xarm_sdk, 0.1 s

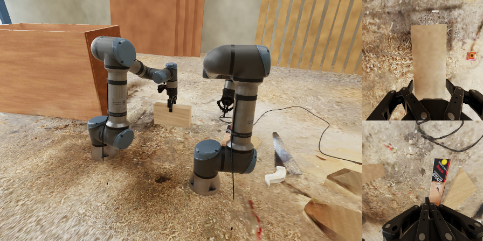R 477 -273 153, -27 5 -96, 14 -99 -9, 0. L 486 96 115, 0 -1 -100, 99 16 0, 88. Camera -758 -504 791, 80 34 -48, 39 -92 0
right.set_servo_cartesian([476.9, -273.5, 153.0, -174.8, 15.0, 9.4])
right.set_gripper_position(0)
left.set_servo_cartesian([485.8, 95.6, 115.4, -179.8, 0.3, 99.1])
left.set_gripper_position(850)

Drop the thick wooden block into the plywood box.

right.set_servo_cartesian([476.9, -273.4, 153.0, -174.8, 15.0, 9.4])
left.set_servo_cartesian([485.8, 95.7, 115.4, -179.8, 0.3, 99.2])
left.set_gripper_position(808)
